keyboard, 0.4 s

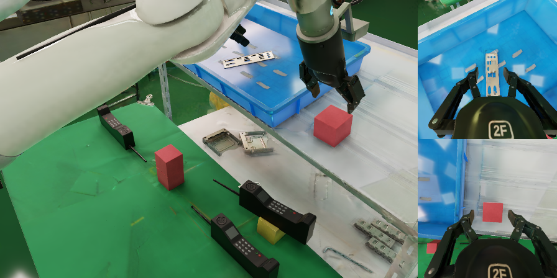R 275 441 659, 40 86 31, 66 -3 -75, 85. L 105 447 1025, 74 67 12, 8 8 -99, 64. Camera 817, 0 64 77, 100 1 0

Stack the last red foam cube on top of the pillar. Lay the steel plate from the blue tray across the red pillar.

R> d4 f23 s2 e2 L> d7 f23 s2 q1 x1
